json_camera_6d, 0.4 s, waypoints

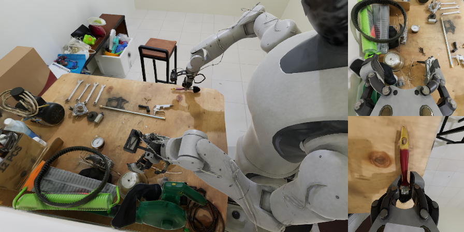R 78 -186 1088, -21 55 81, 6 -82 57, 19. L -141 137 616, -80 16 57, 24 -80 55, 120. Camera 812, 0 -57 -82
{"right": {"position": [0.078, -0.186, 1.088], "rotation": [-0.977, -0.165, -0.137, 0.058, -0.817, 0.574], "gripper": 0.019}, "left": {"position": [-0.141, 0.137, 0.616], "rotation": [-0.543, -0.582, -0.605, 0.238, -0.798, 0.553], "gripper": 0.120}}

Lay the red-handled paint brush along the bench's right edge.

{"right": {"position": [0.079, -0.180, 1.096], "rotation": [-0.976, -0.170, -0.134, 0.064, -0.817, 0.574], "gripper": 0.040}, "left": {"position": [-0.141, 0.137, 0.617], "rotation": [-0.544, -0.582, -0.605, 0.239, -0.798, 0.553], "gripper": 0.121}}
